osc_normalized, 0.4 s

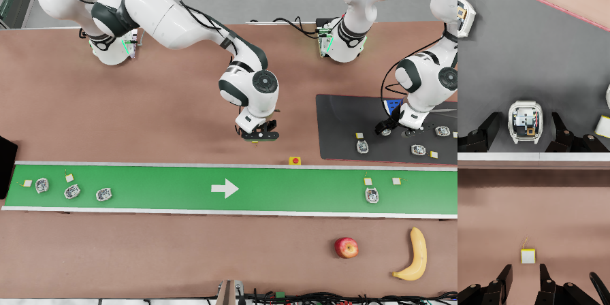R 431 114 76, 0 0 -100, 1 -100 0, 38. L 392 651 15, 0 0 -100, 33 -94 0, 67. Camera 859 22 1055, -33 -1 -94, 0 100 -2

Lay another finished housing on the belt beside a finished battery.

[0.002, 0.001, -0.002, 0.000, 0.000, 0.000, 0.15, 0.006, 0.007, -0.012, 0.000, 0.002, -0.002, 0.85]
